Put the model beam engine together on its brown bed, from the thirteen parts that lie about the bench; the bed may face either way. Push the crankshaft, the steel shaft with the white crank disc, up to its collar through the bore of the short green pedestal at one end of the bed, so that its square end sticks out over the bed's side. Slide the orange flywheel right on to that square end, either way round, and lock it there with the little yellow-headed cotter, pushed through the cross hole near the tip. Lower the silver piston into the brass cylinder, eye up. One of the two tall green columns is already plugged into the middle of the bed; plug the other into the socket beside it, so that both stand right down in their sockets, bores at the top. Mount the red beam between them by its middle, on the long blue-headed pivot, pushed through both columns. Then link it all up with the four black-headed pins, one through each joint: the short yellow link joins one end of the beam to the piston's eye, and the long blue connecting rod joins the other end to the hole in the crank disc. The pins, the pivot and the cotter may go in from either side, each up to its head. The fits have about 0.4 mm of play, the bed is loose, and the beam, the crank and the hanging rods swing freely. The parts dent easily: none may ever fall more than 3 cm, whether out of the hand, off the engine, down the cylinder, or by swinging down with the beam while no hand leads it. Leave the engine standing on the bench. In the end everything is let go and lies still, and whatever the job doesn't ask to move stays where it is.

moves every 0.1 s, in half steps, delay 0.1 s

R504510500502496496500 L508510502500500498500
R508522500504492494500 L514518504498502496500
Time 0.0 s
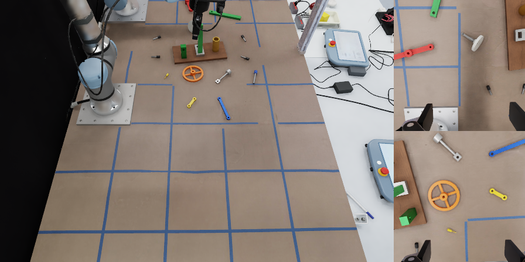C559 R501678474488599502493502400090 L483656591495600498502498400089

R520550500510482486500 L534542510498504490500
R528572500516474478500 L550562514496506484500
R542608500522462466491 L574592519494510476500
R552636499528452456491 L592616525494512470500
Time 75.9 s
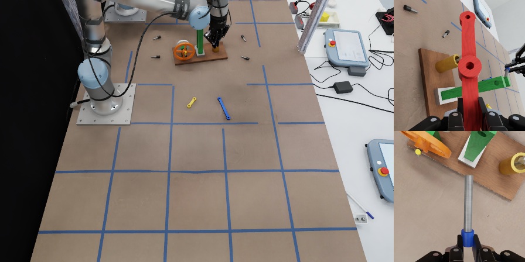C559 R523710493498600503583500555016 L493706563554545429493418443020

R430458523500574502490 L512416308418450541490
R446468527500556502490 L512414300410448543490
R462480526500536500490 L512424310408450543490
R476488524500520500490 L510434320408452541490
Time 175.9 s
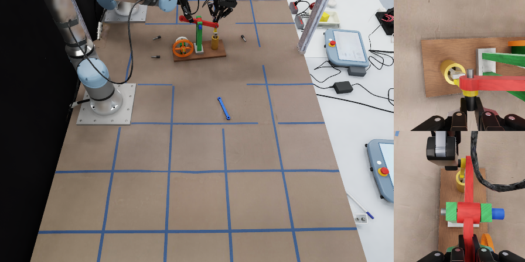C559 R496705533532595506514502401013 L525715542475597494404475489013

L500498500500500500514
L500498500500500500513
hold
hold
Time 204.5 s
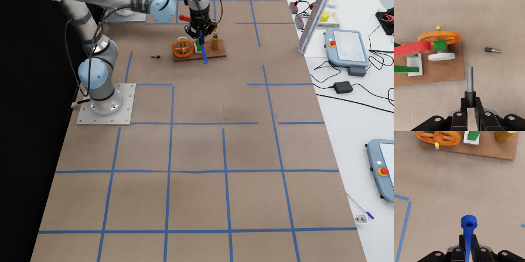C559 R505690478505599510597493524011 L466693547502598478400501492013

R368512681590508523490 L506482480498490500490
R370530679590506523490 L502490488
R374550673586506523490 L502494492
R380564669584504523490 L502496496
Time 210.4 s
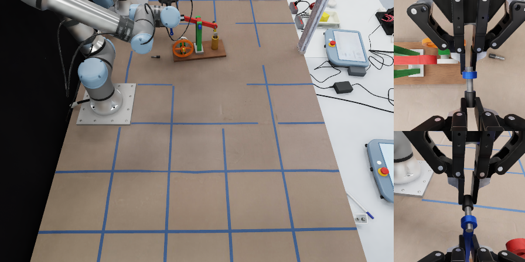C559 R469703533488560579599500515011 L467695542502598483401500486013

R500500504
hold
hold
hold
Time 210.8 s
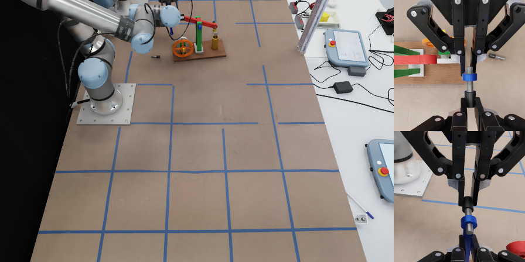C559 R469703533488560579599500515011 L467695542502599483401500486013

hold
hold
R500500500500500500520
R500500500500500500520
R500500500500500500520
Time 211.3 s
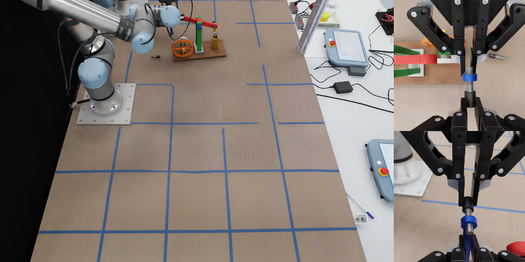C559 R469703534488560579599500515011 L467695542502599483401500486013

R500500500500500500520
R500500500500500500511
hold
hold
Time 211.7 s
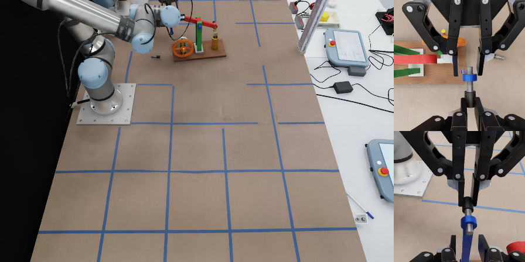C559 R469703534488560579599500515031 L467695542502599483401500486013

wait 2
R500496494
R502492490
R504482476500498500500
R508474466
R519466448496486496500
R531460434492478494500
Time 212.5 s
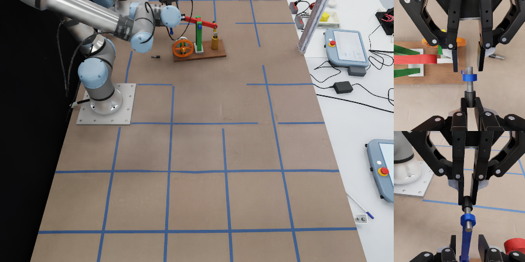C559 R470701531488560579599500515031 L467695542502599483401500486013

R551458429488458490500
R567460427484444488500
R587468443482422486500 L504502500500500498490
R602476459480406484500 L506502500500500496490
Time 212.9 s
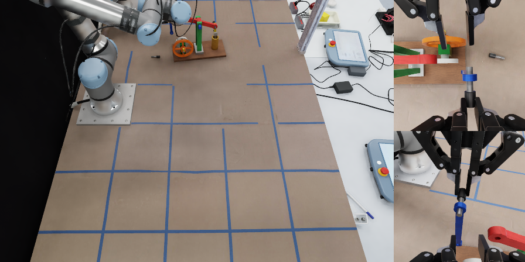C559 R475697523479564573595498530031 L467695542502599483401500486013

R614488487482392486500 L514504502500500492490
R620500513482384488500 L518508504502500490490
R624510535486382492500 L526512506502500486490
R625518553488380496500 L534514506502500482490
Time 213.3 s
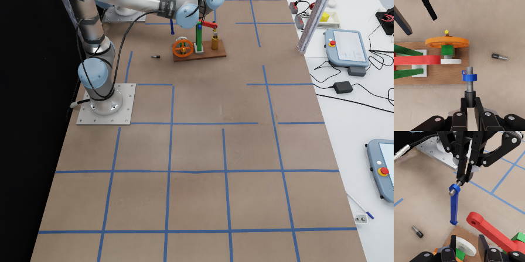C559 R489694521456572554575496567031 L469695542505598483401502486013

R621526561492384500500 L542518508502498476490
R617532565494388504500 L548520510504498474490
R607536561498396508500 L550522510504498472490
R599540557498404512500 L550522510504500474490
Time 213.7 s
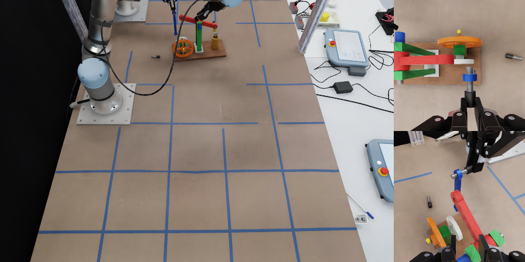C559 R504696527437574524535499594031 L474697543514598484402512486013

R582538549500418512500 L544518510504500476490
R568538539500432514500 L538516508504500480490
R550530530500448512500 L528514506502500484490
R536524522500462510500 L522512506502500488490
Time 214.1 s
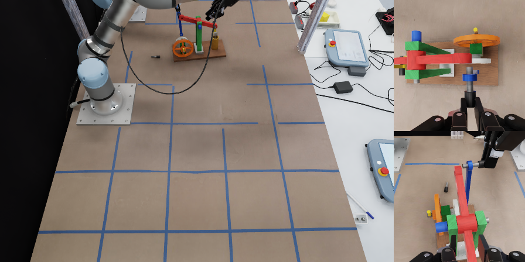C559 R515701534429571499499500600031 L479699544524596485403522486013

R522516514500476506500 L514508504502500492490
R512510508500486504500 L508506504
R506506504500492502500 L504504502
R504504502 L502504502
